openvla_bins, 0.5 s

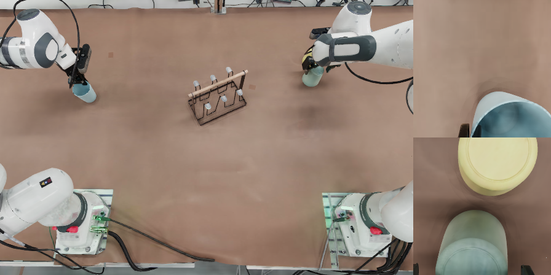R 472 -281 1102, 4 32 95, 100 -10 -1, 85. L -532 -240 1112, 6 40 91, 0 92 -40, 3. Camera 1040, -3 -32 -95

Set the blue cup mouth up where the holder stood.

128 129 129 128 128 128 255 128 128 128 128 128 128 129
